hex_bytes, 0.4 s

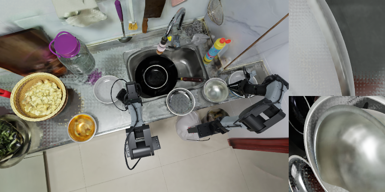R 504 934 279, -62 71 33, 62 70 -35, 21. L -152 1018 247, -58 75 32, 62 66 -42, 5. Camera 1085, 0 97 23, 100 0 0

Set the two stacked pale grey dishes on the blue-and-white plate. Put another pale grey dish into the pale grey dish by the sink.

800800800800800800C979499346648158A68A8FF7
